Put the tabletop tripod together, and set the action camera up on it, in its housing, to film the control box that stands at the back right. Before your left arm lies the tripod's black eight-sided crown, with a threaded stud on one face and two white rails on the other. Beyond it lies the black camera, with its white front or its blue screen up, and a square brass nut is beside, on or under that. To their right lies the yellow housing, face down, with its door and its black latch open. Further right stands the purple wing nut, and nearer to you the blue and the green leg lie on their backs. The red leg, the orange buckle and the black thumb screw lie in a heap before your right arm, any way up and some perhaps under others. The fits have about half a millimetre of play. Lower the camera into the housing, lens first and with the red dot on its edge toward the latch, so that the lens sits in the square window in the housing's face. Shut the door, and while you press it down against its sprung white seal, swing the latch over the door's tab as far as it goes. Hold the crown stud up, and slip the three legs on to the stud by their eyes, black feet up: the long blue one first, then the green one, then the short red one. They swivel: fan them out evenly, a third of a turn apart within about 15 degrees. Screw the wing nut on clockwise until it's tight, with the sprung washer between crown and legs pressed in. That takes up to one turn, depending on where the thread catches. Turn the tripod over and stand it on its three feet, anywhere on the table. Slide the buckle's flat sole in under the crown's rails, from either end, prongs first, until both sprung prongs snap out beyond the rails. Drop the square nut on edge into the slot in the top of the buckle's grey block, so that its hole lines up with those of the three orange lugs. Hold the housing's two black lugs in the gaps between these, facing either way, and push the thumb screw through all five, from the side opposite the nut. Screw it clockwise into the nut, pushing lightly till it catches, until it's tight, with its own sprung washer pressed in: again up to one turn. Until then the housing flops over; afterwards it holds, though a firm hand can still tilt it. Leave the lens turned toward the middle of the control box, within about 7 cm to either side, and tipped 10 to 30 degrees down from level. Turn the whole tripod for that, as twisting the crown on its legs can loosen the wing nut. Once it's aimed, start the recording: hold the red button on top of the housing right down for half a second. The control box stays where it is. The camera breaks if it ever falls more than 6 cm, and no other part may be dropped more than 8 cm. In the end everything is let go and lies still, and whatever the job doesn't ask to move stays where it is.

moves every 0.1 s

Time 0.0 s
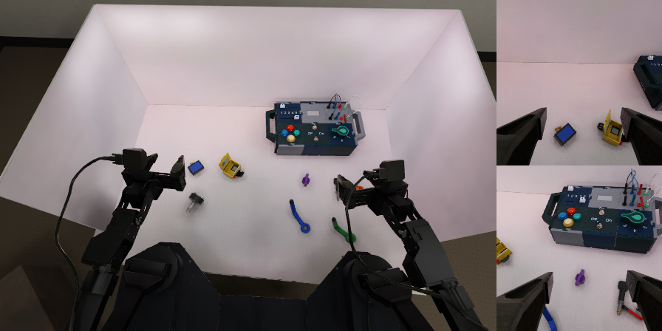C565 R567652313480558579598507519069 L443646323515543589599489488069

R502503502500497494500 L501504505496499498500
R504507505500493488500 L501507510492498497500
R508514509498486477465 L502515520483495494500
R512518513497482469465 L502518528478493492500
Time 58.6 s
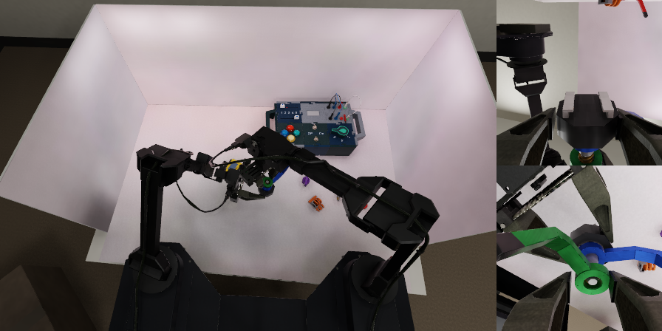C565 R511679317512598483578501563033 L512691316595502468532501595051

hold
hold
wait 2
R500503500
R500506501
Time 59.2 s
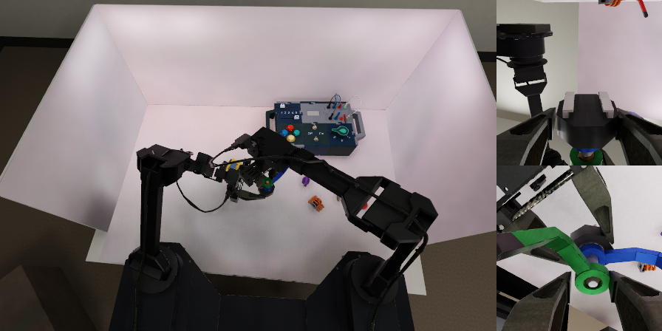C565 R511680317512598483578501563033 L512691316595501468532501595051

R500512501
R500515501
R499513500
R499509501
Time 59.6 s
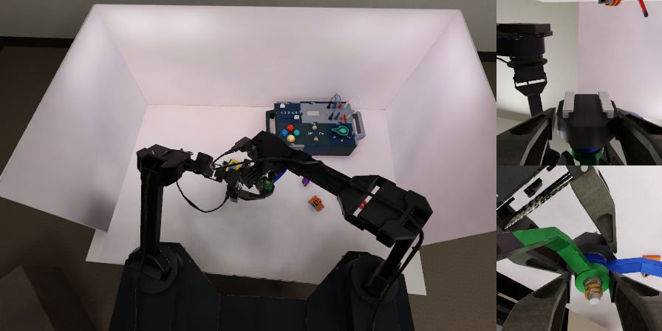C565 R511684317512598483578501563033 L512691316595501468532501595051

R499504501
R500502501
R500501501501499501514
R499500500501499501514
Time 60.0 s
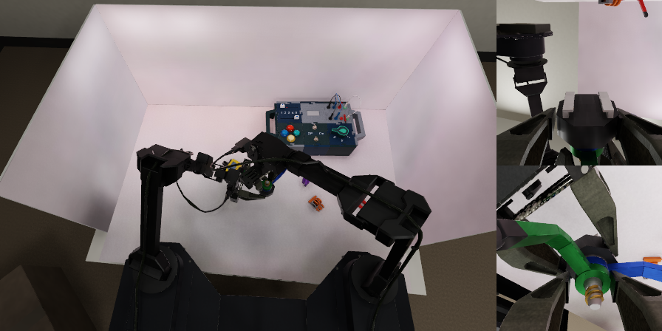C565 R511685317512598483578501563040 L512691316595501468532501595051

R499500500500500501510
R500499501
hold
hold
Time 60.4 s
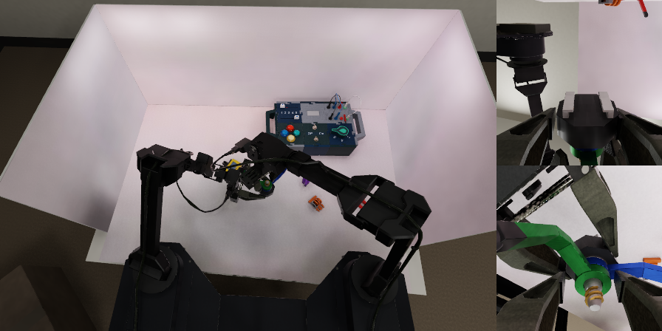C565 R511686317512598483577501563045 L512691316595501468532501595051

hold
R499491502
R498484503
R496470510502500501500
R494460516503501503500
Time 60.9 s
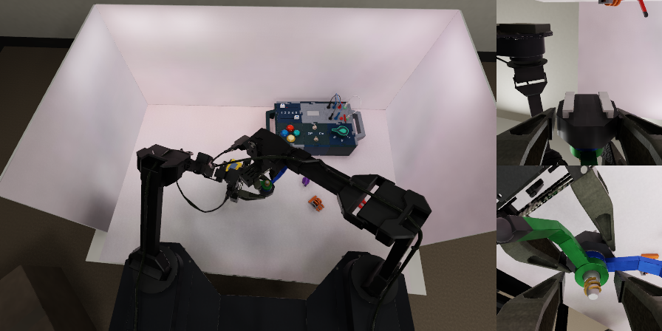C565 R511681318513598482578502563045 L512691316595501468532501595051

R501466535506505506507
R508476553509509509507
R522487565511513510500
R532495568512514509500
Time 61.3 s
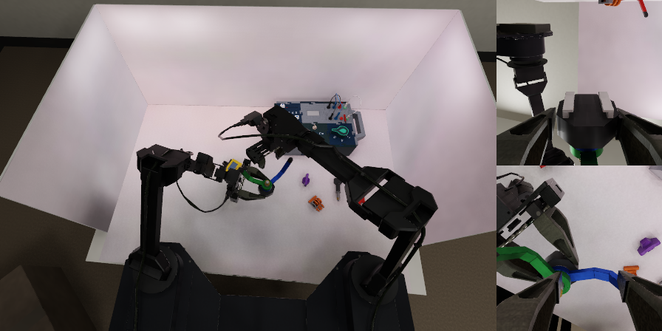C565 R516674335502600491584503555052 L512691316595501468532501595051

R543502563512515507500
R549505556511514506500
R558508545509514504500
R564510536507514503500
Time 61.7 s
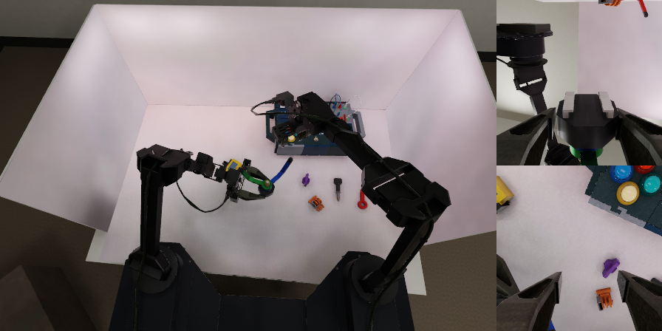C565 R535678353496600502592503539052 L512691316595501468532501595051

R568510526507514502500
R571509517507514501500
R571511505505514500500
R570512497504514500500
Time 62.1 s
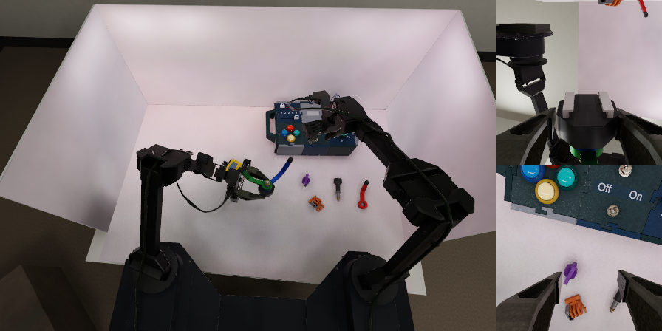C565 R561684357496600508597502523052 L512691316595501468532501595051

R568516487503513499500
R567518479502513499500
R562521470500513499500
R558522463499513499500
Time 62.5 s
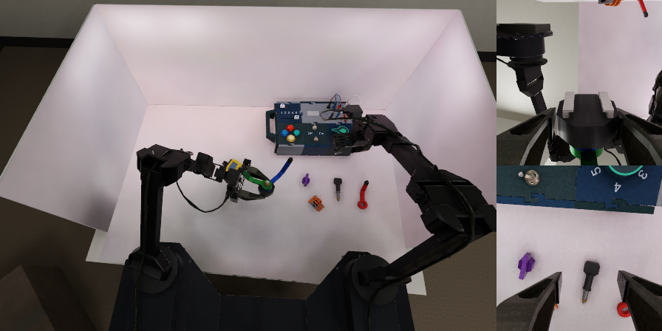C565 R584692348499600508600501507052 L512691316595501468532501595051

R551524456498512499500
R547525451497512499500
R539527445495511500500
R534528441494511500500
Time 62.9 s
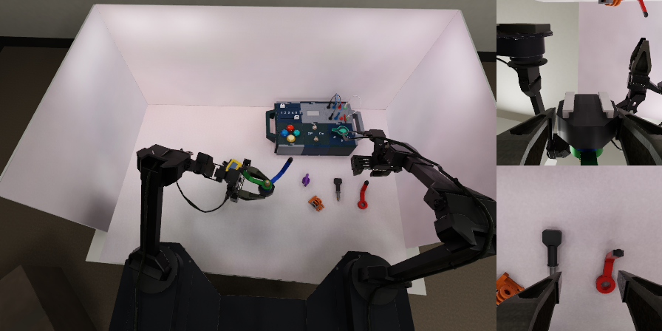C565 R600702330500600503600500492052 L512691316595501468532501595051

R523531443494509501500
R516533448494508501500
R508530466496505501500
R503527480497502500500
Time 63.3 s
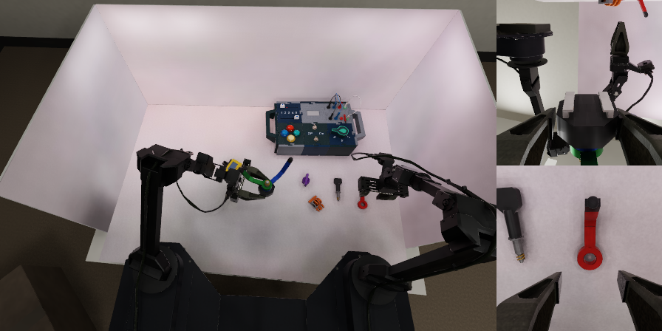C565 R605712315499600498599501483052 L512691316595501468532501595051

R499519490
R499511494
R499506496
R499504496
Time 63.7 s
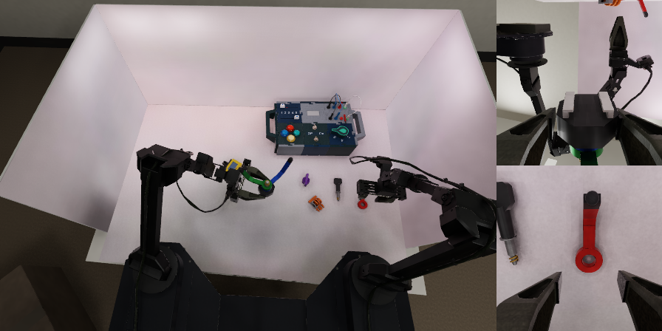C565 R605714314499600498599500484052 L512691316595501468532501595051

R499504496
R498504496
R499503497
R499502498
hold
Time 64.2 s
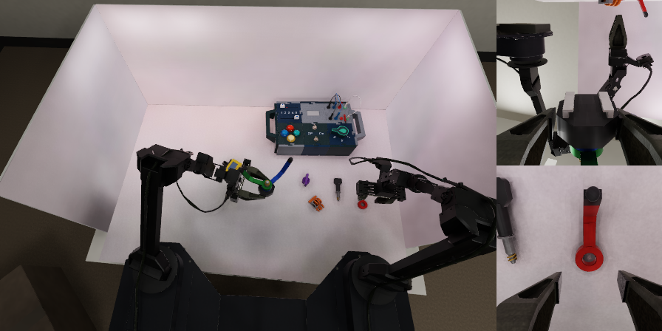C565 R605715313499600496599500484052 L512691316595501468532501595051

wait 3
R500506499
R500511499
R500515499500501500500
R499516500
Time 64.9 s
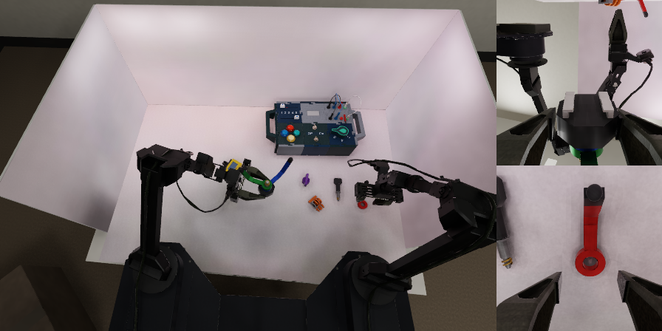C565 R605719312499600496599500483052 L512691316595501468532501595051

R499515499
R500512500
R500510500
R500506500
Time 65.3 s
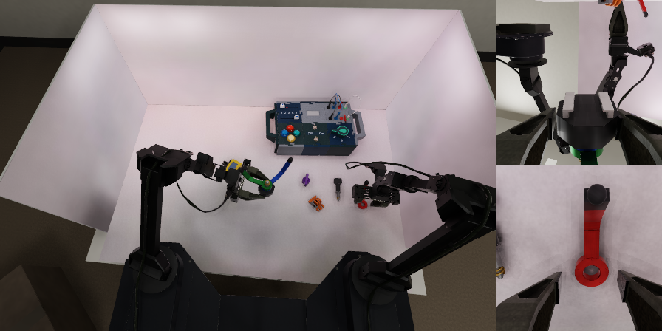C565 R604724312499600496598500483052 L512691316595501468532501595051

R500505501500501499500
R500506500
R500508501
R500507501
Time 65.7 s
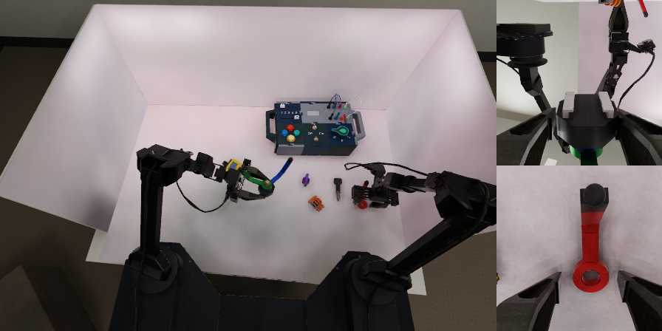C565 R605726312499600496598500481052 L512691316595501468532501595051

R499504501
R500500502
R500500502
R500499502
R500499502
R500499502
R499499502
hold
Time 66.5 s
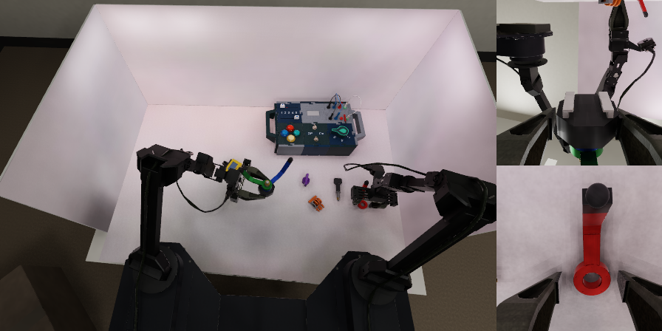C565 R604727312499600496598500482052 L512691316595501468532501595051

hold
hold
hold
R501499501500500500470
R500499501500500500470
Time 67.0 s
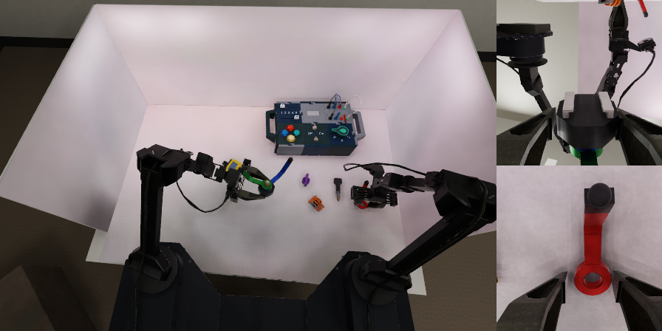C565 R604727312499600495598500482037 L512691316595501468532501595051

R501499501500500500482
R501499502501500500490
R501499502501500500490
R501500501500500500490
R501493501
R501487501
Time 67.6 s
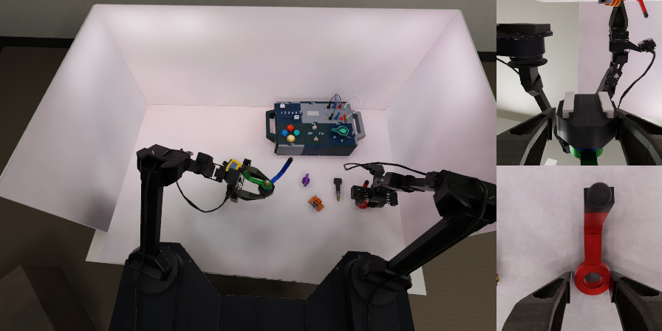C565 R604726312499600495598500482033 L512691316595501468532501595051

R499473509503496499490
R498462517506491499490
R491452532510480497490
R486448543513472496490
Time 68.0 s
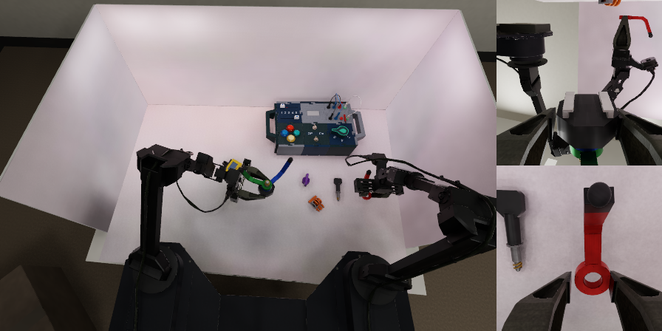C565 R603712320502600503600498498033 L512691316595501468532501595051

R477447549514465495490
R473446549514463495490
R467446547513461494490
R464447544512461494490
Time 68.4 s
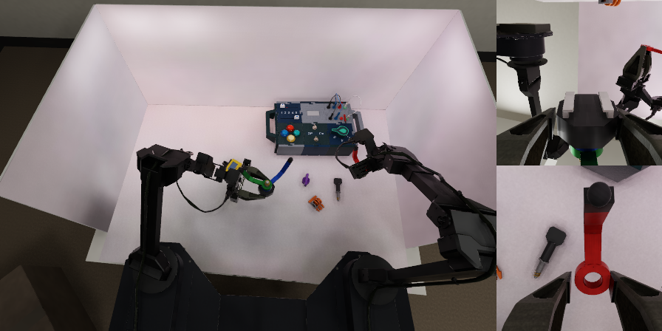C565 R594694336504598520589488543033 L512691316595501468532501595051

R458448540511459493490
R453449536510459493490
R448451531508458493490
R446453526508457492490
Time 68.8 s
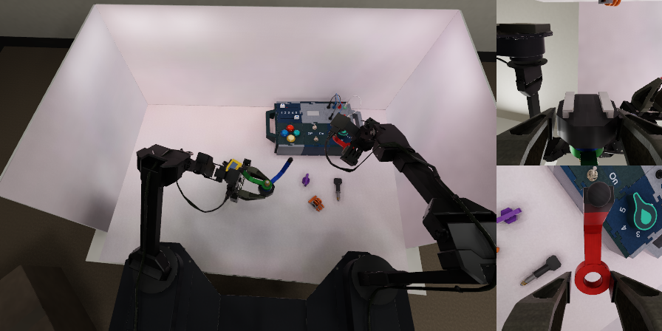C565 R578677349499595531552474581033 L512691316595501468532501595051

R443457519507457492490
R441460514506457492490
R440466507505456491490
R439472501503456491490
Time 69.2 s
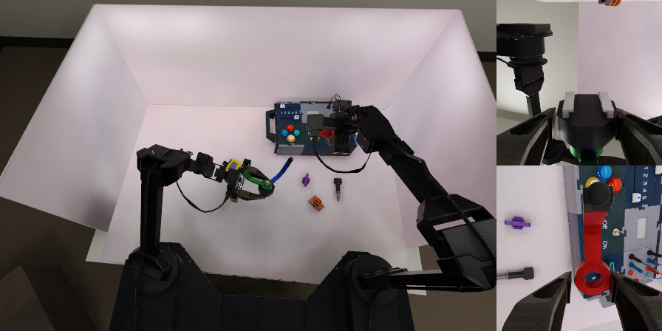C565 R557664354492593535498465594033 L512691316595501468532501595051

R440480493501456490490
R441486489500457490490
R444492482499457490490
R446496477498457490490
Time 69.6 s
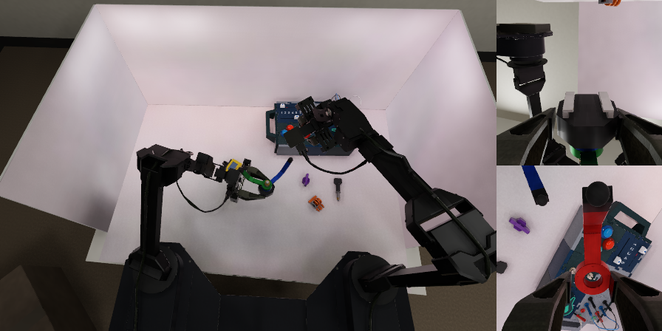C565 R537659349487595529444469577033 L512691316595501468532501595051

R450501470497457490490
R453503466496457490490
R458509461495457489490
R462512458494457489490
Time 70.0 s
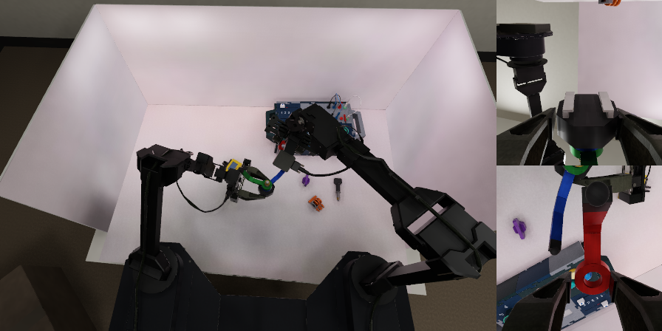C565 R521660337487598518408482535033 L512691316595501468532501595051

R468516453492457489490
R474520450491457488490
R483527456491466489490
R490536462491474490490
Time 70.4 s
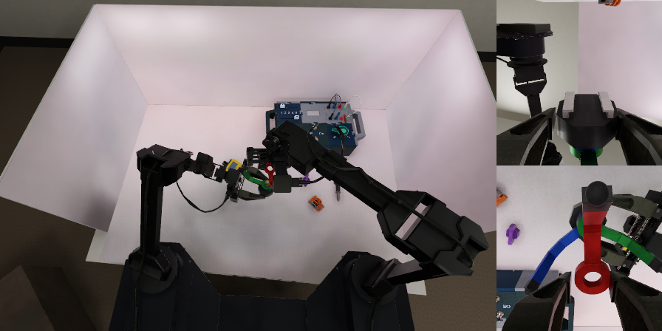C565 R512666322494600505401495489033 L512691316595501468532501595051

R498534478494486494490
R501529489496494496490
R502519495497499498490
R502511497
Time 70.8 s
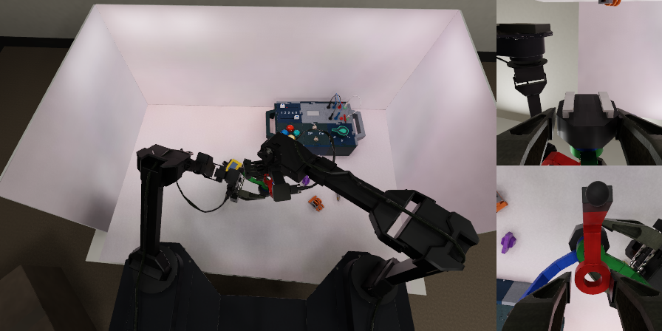C565 R511673318497600501402498481033 L512691316595501468532501595051

R501507497
R502506498
R502506498
R502506498
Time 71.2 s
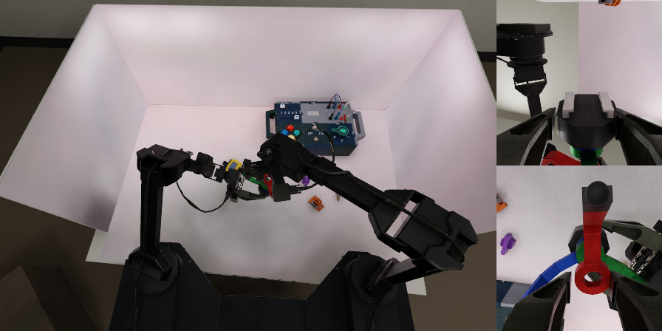C565 R511674318498600500402498481033 L512691316595501468532501595051

R502505498
R501503499
hold
hold
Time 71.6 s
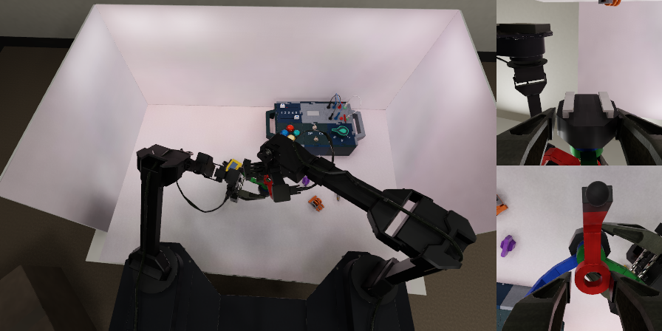C565 R511675317498600499402498481033 L512691316595501468532501595051

hold
R499502500
R500503500501501500490
R500505500
R501506501
R500505501501501499490
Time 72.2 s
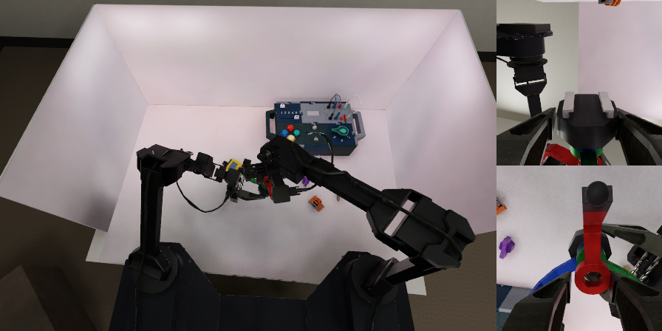C565 R511677317498600500402498481033 L512691316595501468532501595051

R500505501
R500503500
hold
hold
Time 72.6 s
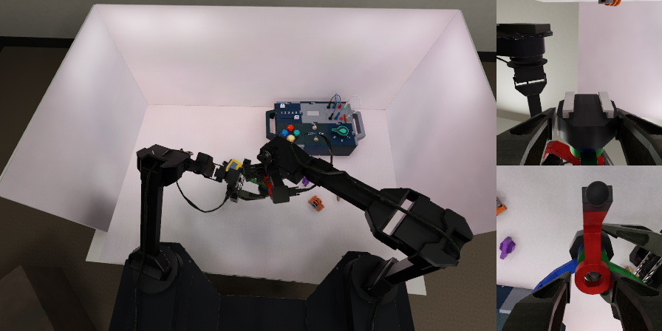C565 R511678318499600500402499481033 L512691316595501468532501595051

hold
hold
hold
hold
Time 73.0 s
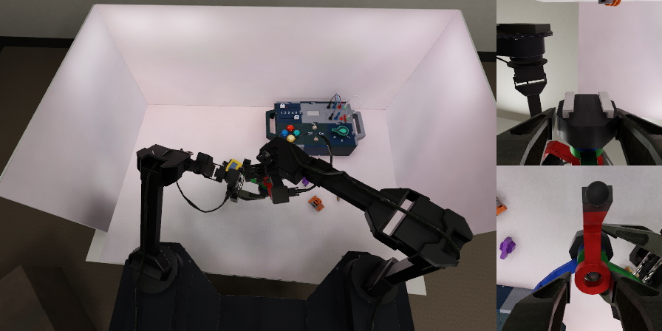C565 R511678318499600500402499482033 L512691316595501468532501595051

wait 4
R499501500
R499502500
R499504500
R499506500
R499506500
R500505500
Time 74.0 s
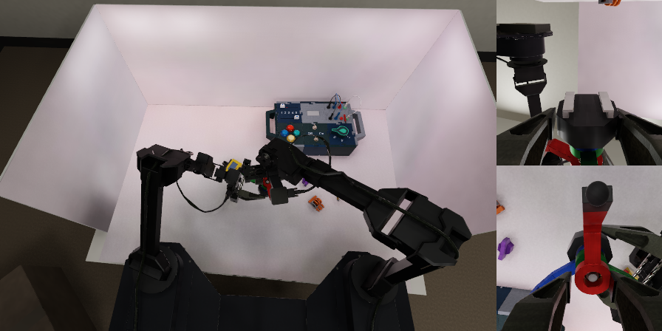C565 R511679318499600500402499482033 L512691316595501468532501595051

R500504500
R500503500
hold
hold
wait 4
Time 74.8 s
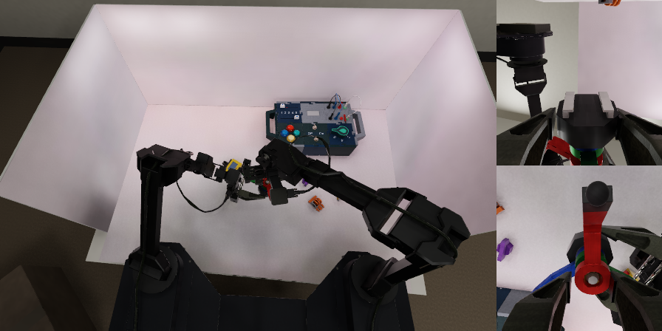C565 R511680317499600500402499482033 L512691316595501468532501595051

hold
R500501500
R501504500
R501507500
R501509500
R501508500
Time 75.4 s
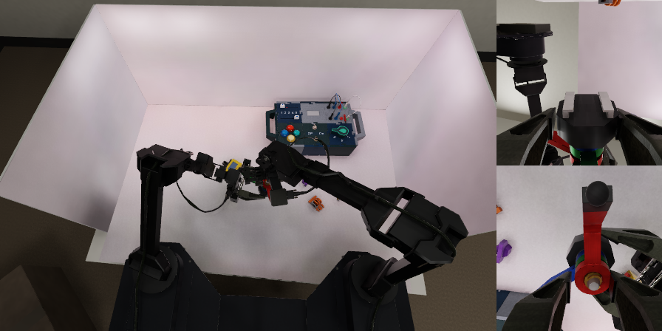C565 R511682317499600500402499482033 L512691316595501468532501595051

R501506500
R501503500
hold
R501501500500501500514
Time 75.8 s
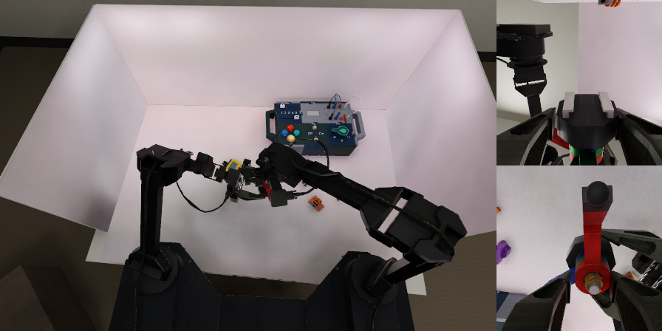C565 R511683317499600500402499482034 L512691316595502468532501595051

R501500500500501500514
R501500501500500500510
hold
hold
